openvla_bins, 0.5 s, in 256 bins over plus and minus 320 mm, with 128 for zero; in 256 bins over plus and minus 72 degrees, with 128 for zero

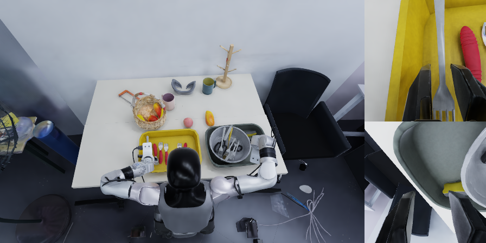R 403 134 1019, 39 27 88, -87 -21 45, 31. L -194 173 1111, -18 -24 96, 98 -3 17, 19. Camera 1071, 0 -55 -83

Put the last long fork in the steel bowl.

128 128 128 128 128 128 100 128 129 129 127 128 128 0
